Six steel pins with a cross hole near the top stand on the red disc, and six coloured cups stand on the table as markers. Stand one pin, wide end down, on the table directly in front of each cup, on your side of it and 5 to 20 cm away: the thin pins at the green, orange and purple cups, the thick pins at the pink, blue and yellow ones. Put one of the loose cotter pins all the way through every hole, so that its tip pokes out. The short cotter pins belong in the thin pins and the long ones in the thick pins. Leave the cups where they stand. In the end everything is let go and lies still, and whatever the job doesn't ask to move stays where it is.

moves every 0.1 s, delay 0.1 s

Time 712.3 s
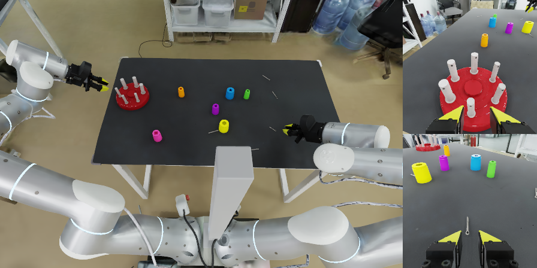C560 R594729390441563550565500576019e668618282 L381712442569571516522500403030e335628313

R496504502 L503504502
R496503503 L503503503501500499500
R495504503 L503503503
R496503502 L503503502
R496503502 L503503502
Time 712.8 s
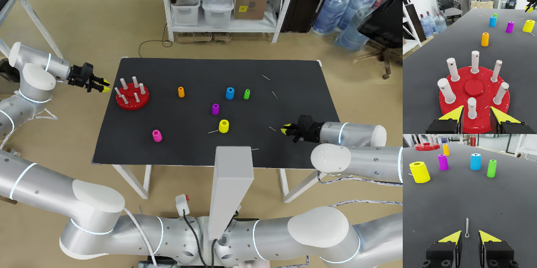C560 R592730391441563550565500576019e668619286 L382714443569570516522500402030e335630314

R496503502 L503503502500499499500
R495503503 L504504502
R495503502 L504504501
R496503502 L505504501
R496504502 L504504501
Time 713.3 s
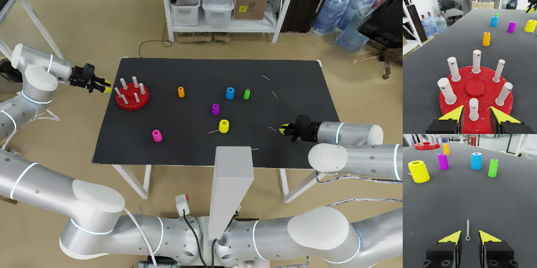C560 R591732392441563550565500576019e667619290 L383716444570570517523501403030e334631314

R496504503 L505504501500500499500
R496503502 L504503501
R496503502 L505504501
R496503503 L505504502500499499500
R495504503 L505504502
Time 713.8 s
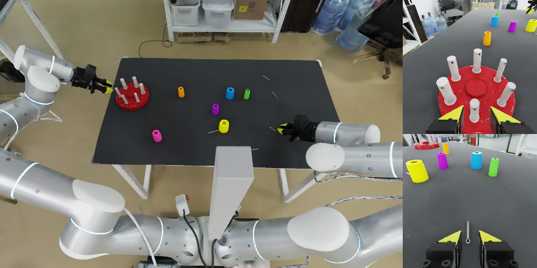C560 R589733393441563550565500576019e666619293 L384717444570569517523500403030e334632315

R496503502 L505504500
R496503503 L504504500
R496503503 L505504501
R496503503 L505504501
R497502503 L505504501500500499500
